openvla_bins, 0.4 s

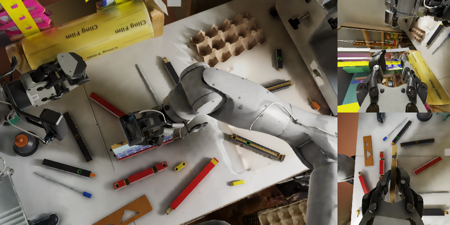R -83 72 956, -65 52 56, -40 -86 32, 13. L -177 -83 749, 87 -39 29, -7 49 87, 37. Camera 1063, 0 -30 -95

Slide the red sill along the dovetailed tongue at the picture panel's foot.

127 129 130 130 128 128 0 128 128 128 128 128 128 80
